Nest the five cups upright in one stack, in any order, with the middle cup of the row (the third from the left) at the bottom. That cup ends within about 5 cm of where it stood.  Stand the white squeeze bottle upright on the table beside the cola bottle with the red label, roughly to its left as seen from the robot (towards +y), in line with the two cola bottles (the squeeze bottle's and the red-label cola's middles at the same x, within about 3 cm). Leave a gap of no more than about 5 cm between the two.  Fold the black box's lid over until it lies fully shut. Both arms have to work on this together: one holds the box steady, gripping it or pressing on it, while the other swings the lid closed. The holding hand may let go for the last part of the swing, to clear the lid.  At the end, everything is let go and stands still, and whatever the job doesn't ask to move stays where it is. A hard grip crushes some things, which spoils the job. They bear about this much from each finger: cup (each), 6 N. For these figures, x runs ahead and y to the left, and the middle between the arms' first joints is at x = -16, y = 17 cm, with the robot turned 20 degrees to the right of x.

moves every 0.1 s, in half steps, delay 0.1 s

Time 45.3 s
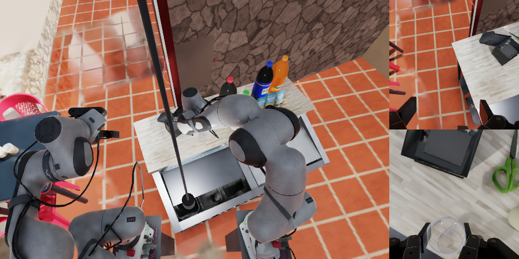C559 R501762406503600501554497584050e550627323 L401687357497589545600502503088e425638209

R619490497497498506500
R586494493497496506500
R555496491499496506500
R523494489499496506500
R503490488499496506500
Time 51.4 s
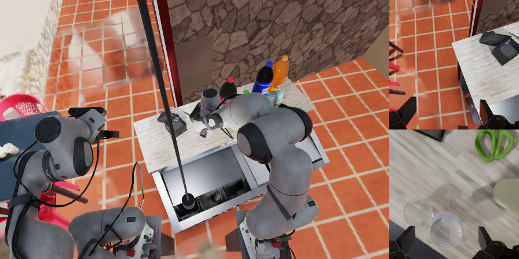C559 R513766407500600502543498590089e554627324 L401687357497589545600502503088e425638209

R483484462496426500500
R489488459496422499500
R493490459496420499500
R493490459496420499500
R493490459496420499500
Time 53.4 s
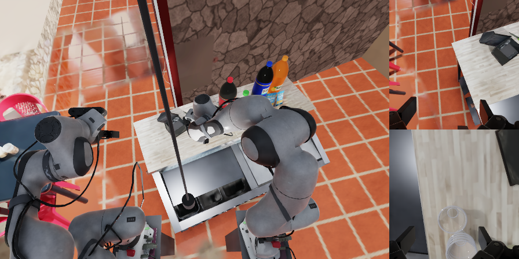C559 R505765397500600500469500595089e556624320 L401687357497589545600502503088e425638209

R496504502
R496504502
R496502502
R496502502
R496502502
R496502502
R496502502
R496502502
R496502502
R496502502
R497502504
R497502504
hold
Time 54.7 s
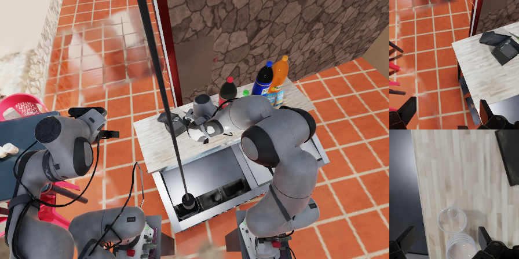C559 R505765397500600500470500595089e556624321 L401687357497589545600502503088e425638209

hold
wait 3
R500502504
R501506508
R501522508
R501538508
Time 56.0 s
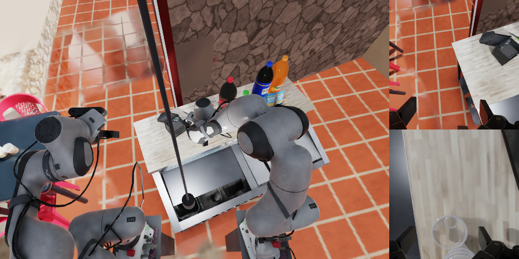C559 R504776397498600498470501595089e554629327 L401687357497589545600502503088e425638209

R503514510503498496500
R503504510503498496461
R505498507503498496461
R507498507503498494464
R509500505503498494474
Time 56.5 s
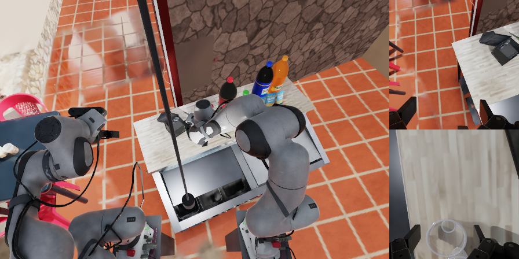C559 R504778398498600499469501595068e554631329 L401687357497589545600502503088e425638209

R506500503503500496483
R506500499501502496492
hold
hold
hold
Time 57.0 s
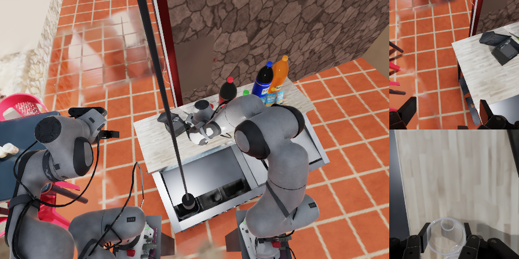C559 R504778398500600500469500595050e553631329 L401687357497589545600502503088e425638209

hold
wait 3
R495496493
R488494487
R489464489
R491432491
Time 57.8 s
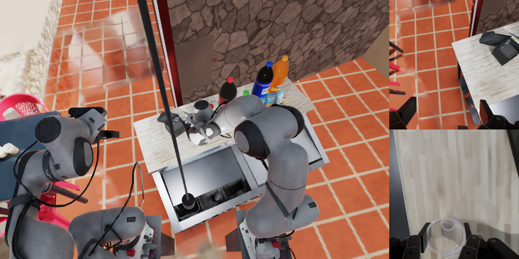C559 R503778398500600500469500595050e553630327 L401687357497589545600502503088e425638209

R497402492
R499384492
R512390497
R524406501
R553446522497498504500
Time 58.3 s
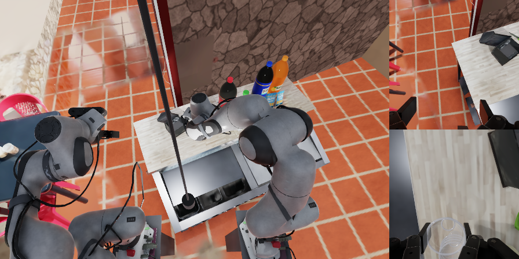C559 R505760400502600502470498595050e556624321 L401687357497589545600502503088e425638209

R577480537495498505500
R571508534495498505500
R553522524493498505500
R521520509493496505500
R496514502495496507500
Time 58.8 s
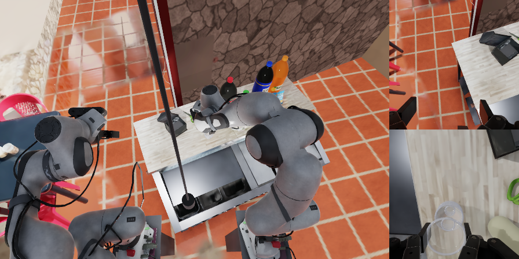C559 R517759406503600502471499596050e559623320 L401687357497589545600502503088e425638209

R486508500497496506500
R484504502497496506500
R484502502497496506500
R484502502497496506500
R486502502497496506500
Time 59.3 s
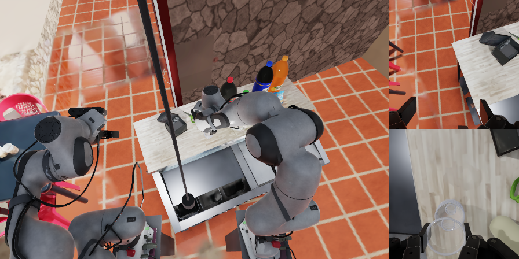C559 R516760406502600501470500595050e559623321 L401687357497589545600502503088e425638209

R492504501
R496502500
hold
hold
hold
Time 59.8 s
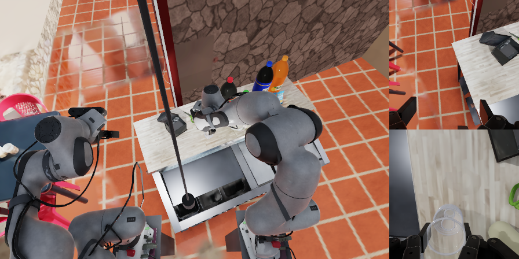C559 R515760406500600500469500595050e559624321 L401687357497589545600502503088e425638209

hold
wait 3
R502510498
R502520498
R500530498 L508520517500502500460
R500536500 L516538534500506500460
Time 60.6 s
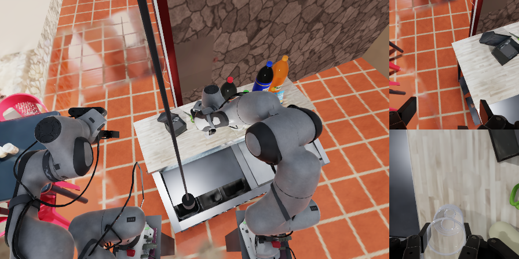C559 R515762405500600498469501595050e559625322 L401687358497589545600502502081e423635212

R500534502 L529572569500530498460
R501530506 L540600598500554498460
R501520508 L549620617499570494460
R503512510 L552628625499578492460
R503506510506500497539 L550630627497578494460
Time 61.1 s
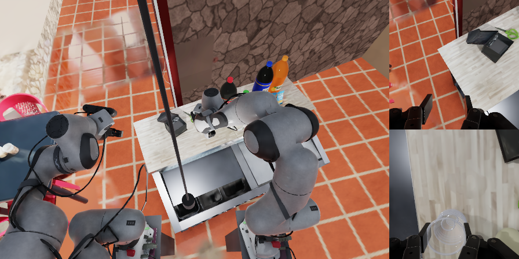C559 R515766404499600497469502595050e559626325 L407702371512588545596502472040e412626226

R503504512506500497539 L544626630498578496460
R505504509506500497537 L538622630500578500469
R503504506504502498528 L534622631500578502478
R496476502502502498519 L532620625510556497487
R494474499502502498510 L516588597512532499500
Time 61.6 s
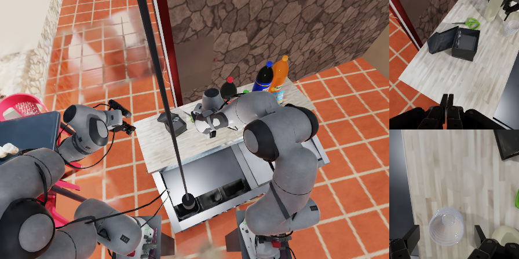C559 R515766406499600500469500595088e559626324 L420726392540586533569495428000e398614263

R492446499 L510578581514516496500
R498452496 L504556564516508496500
R459448507490490513500 L504552552515504492500
R462462501488490514500 L504548548515502494500
R469472498487490512500 L501540540514502496500e487516560
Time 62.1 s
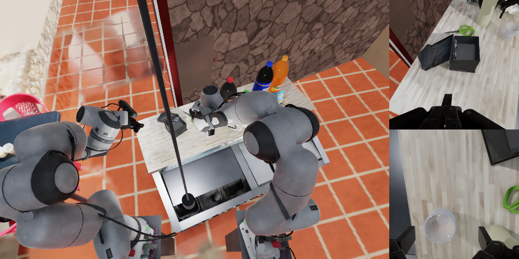C559 R510760409496600501467498594089e559626324 L423737401547580536565496424000e400614285

R443476509483482522500 L515558555519504490500e392554572
R452484504482484520500 L514548545515502490500
R412484521476474531460 L533582552519502475500
R381482533471468540460 L546608559522504467500
R350480543468462548460 L553626570525504461500
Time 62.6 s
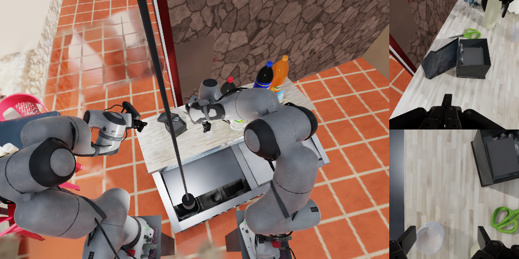C559 R500757411485599493457500590077e559630329 L426746410550576542561503421000e388623297

R335480553466460555462 L561638573525504457500e264752600
R363492535473468546471 L558628559515502462500
R395502515478476535480 L554616546508498471500
R436502500485486524489 L534582534506496483500e419644546
R461494493488490518500 L518546528505496491500
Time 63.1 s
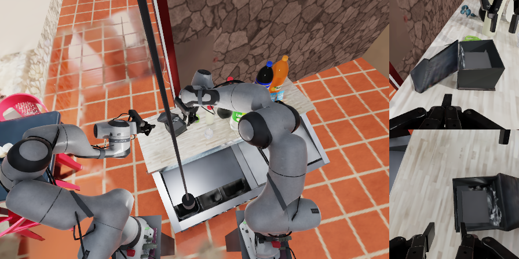C559 R479758418468592477442500582038e558642341 L434765417564562546559499420000e362648309

R477482491490492513500 L505520522
R485474490491494511500 L496510517
R486474488491494509500 L493508511
R488476487491494509500 L495508507
R491482491493496507500 L499508504
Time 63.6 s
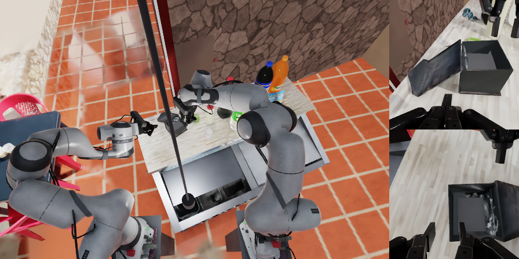C559 R476757417466590474441500581038e558645343 L434767419564559548560499420000e358657311

R495490495497498504500 L500508502
R498498496 L502506502
R500502496 L500504502
R500502498
hold
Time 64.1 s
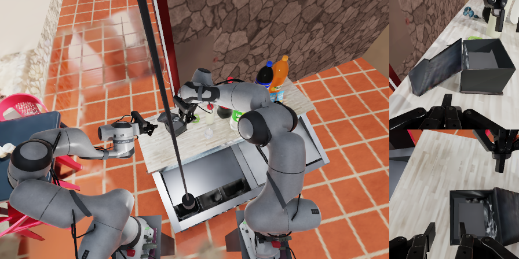C559 R476756416464589472440500580038e559645343 L435767420564560548561500420000e358658312

hold
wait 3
R498520500 L511522507
R494540499 L524544515
R487558496 L533552524
R483568496 L540552531500498500500
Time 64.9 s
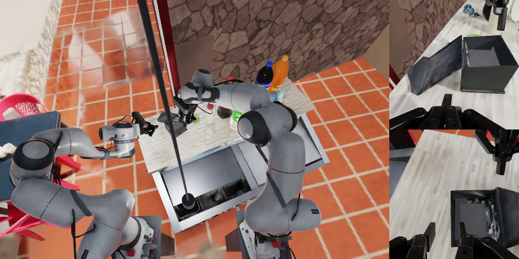C559 R475760415464588470440502580038e559647345 L437773421564561548560500420000e358662315

R484560502 L539540536
R489548505506500499500 L537526536
R495530511508500499500 L533516536
R498516514508500499500 L528510535
R500510514508500497500 L517506526
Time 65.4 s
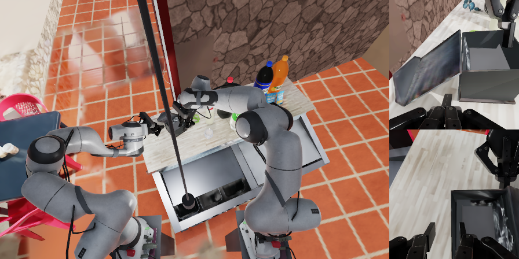C559 R474766414463588470440502580038e558650346 L444778426563561548560500420000e360669321

R500508514508500497500 L508502517
R500508514508500497462 L499498510
R500508514508500497462 L495496507
R501508510506500497465 L495496505
R503508506504500498474 L496496502
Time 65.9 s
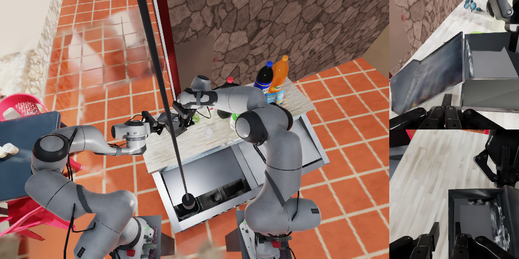C559 R473766415463588472440501580013e557650346 L445778428563561548561500421000e361671324

R502506504504500498483 L498496502
R504504501502500498493
R504504500
R506504499
R506504499
R504504500
R504504500
R504504500
R504504500
R504504500
R504504500
R504504500
R504504500
R504502500
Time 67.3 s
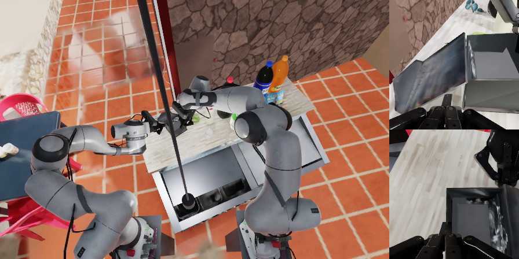C559 R473767415463589473440500580003e557650346 L445778428563560549561500421000e361671323

R504504500
R504504500
R504502500
R504502500
R504504500 L495494507
R504502500 L486490516
R504502500 L477476527
R504502500 L472462536
R504502500 L470444534
R504502498 L469434530
R504502498 L478422519
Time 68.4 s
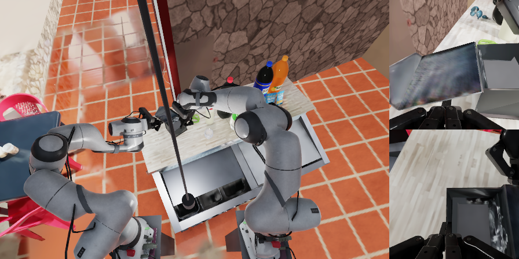C559 R473767416463589473440500580003e557650346 L441770434564558551562500422000e363665322

R504502498 L485414508497502504500
R504502498 L499414490495502505500
R504502498 L513414472495502505500
R504502498 L524426453494502503500e523418459
R504502498 L531436440494502503500e515430456
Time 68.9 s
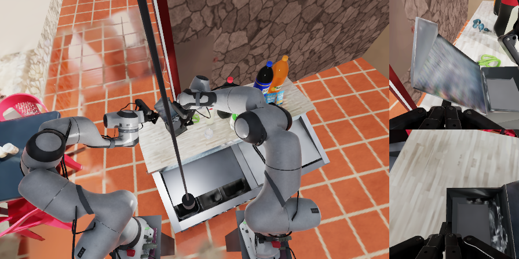C559 R473767416463589473440500580003e557650346 L443755434564558550561501421000e366654319

R504502498 L530458434494502503500
R504502498 L526474436494500503500
R504502498 L519490445495498505500
R504502498 L516498454495498505500
R504502498 L508502467494496503500
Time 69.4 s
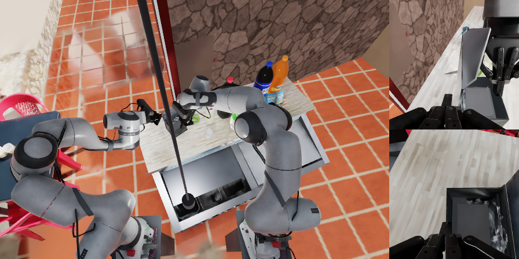C559 R473767416463589473440500580003e557650346 L448750426565558549560501420000e365649314

R504502498 L504502479494496503500
R504502498 L487494479
R504502498 L473486473
R504502498500500498524 L462480466
R504502498500500498524 L457476459
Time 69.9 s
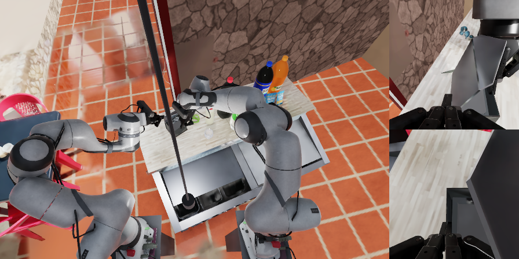C559 R473767416463589473440500580003e557650346 L446748424564558550561501421000e364647310

R502502498500500500523 L458474455
R500500496498502500519 L460472451494502503500
R500478498498502502510 L462472450494502503500
R506456503 L462472450492500503500
R519444510 L466476452492500503500
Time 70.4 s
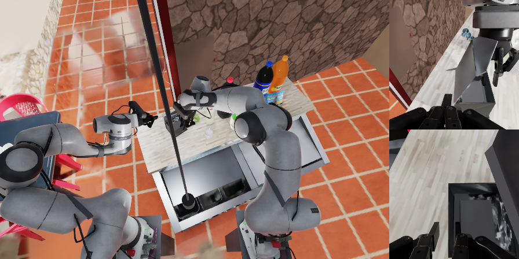C559 R475767417465590473440500580027e558650346 L437741418564558551561502421000e363641299

R532436514 L470478453492500503500e530444446
R548440516 L477484459492500503500
R561450517 L481490464492502503500
R566458516494496503500 L490498471492502503500
R566462516495494505500 L495506478492502503500
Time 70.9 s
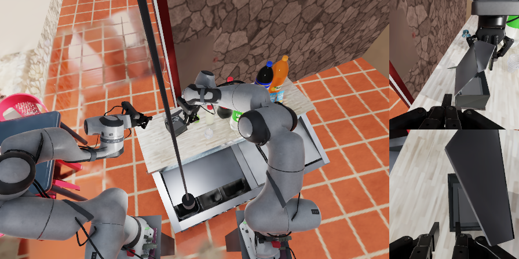C559 R483761421465590475442500582027e561647345 L432737414563558551562502422000e364636292

R563458506497494504500 L502508484492502503500
R560450497497494504500 L504508485494502503500
R557442485497494504500 L504508487494502503500
R555436473497492504500 L503508488494502501500
R538446469497492504500 L501508490494502501500
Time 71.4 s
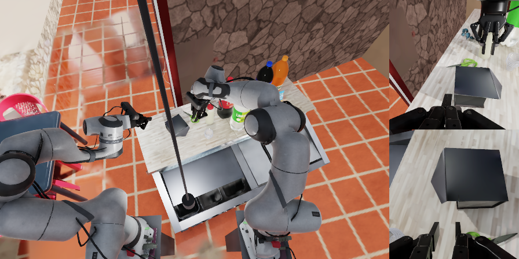C559 R495757425465590475442500582027e565645344 L433737413563559550562501421000e365634291

R520458467497494504500 L499506494
R504470469495494507500 L498506496
R496476470495494507500 L498504498
R495478474495494507500 L498504500
R493478477495494509500
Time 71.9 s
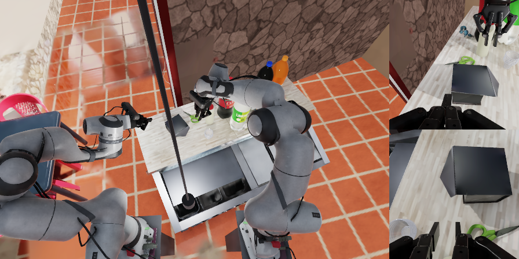C559 R499754423466591475441501581027e567641342 L432737411563561549561500421000e367632291

R496478480497496506500
R499484488
R501490494 L502498504
R500496498 L502498504
R500502500 L502498504
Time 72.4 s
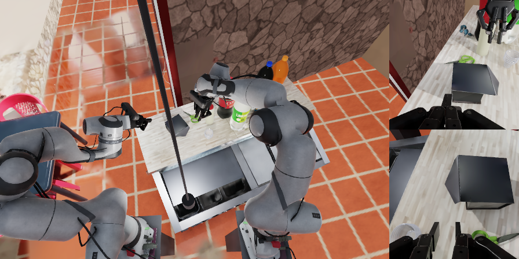C559 R498751421464589473440500580027e568640341 L432738411563561549561500421000e368632291

R498504500 L502498504
R498504502 L502498504
R499502504 L502498504
R499502504 L502498504
R499502504 L502498504
R499502504 L502498504
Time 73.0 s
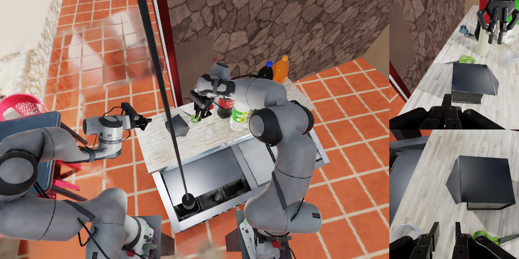C559 R498751421464589472440500580027e568640340 L432738411563560549561499421000e367632291

R499502504 L500498504
R499502504
R499502504
R499502504
R499502504
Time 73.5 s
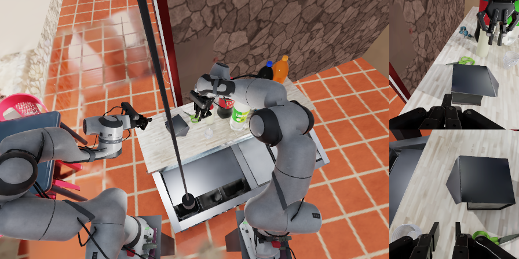C559 R498751421464589472440500580027e568640341 L432738412563560549561500421000e367633291

R499502504
R499502504
R499502504
R499502504
R499502504
R499502504
R499502504
R499502504
R499502504
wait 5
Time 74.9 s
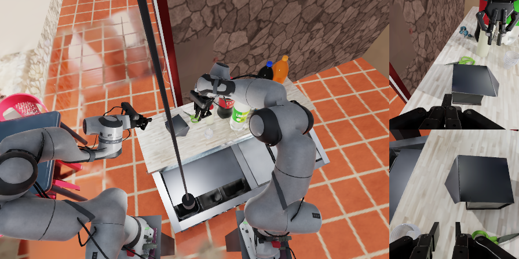C559 R498751421464589473440500580027e568640341 L432738412563560549561500421000e367633291

hold
hold
hold
hold
hold
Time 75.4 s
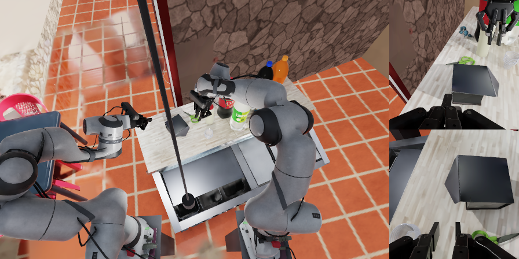C559 R498751421464589473440500580027e568640341 L432738412563560549561500421000e367633291

done
